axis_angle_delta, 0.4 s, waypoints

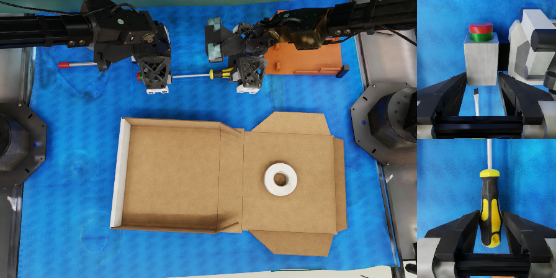R 147 -86 28, 1 35 -94, 100 -1 1, 25. L 155 86 33, 0 -2 -100, 100 0 0, 34. Camera -170 -7 771, 20 -1 -98, -6 -100 0

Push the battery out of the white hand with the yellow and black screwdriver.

right position: -2.8 -5.9 1.8; rotation: -0.98 0.17 -0.12 0.5; gripper: 0.0
left position: -0.1 0.2 -0.2; rotation: 0.86 0.35 -0.36 0.5; gripper: 4.5
